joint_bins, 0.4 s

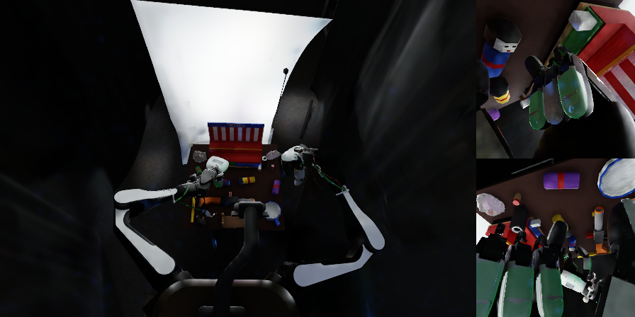R joints 19 -44 66 4 -62 -77, 403 -259 180, -53 45 -72, -83 -42 36, 52, tips 45 109 70, 47 33 76, 21 76 6, 35 74 -11, 48 72 -25. L joints 25 -75 60 -90 -38 145, 469 55 40, -9 -46 -88, 98 -19 1, 46, tips 31 -105 74, 31 -33 77, 20 -73 13, 36 -71 1, 49 -73 -16. Camera -101 -20 1123, 54 0 -84, 0 -100 1

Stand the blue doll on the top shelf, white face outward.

128 128 128 128 128 128 136 128 128 128 128 128 128 128 128 128 128 128 128 128 128 128 134 124 135 136 133 120 113 128 128 128 128 128 128 128 128 128 128 128 128 128 128 128
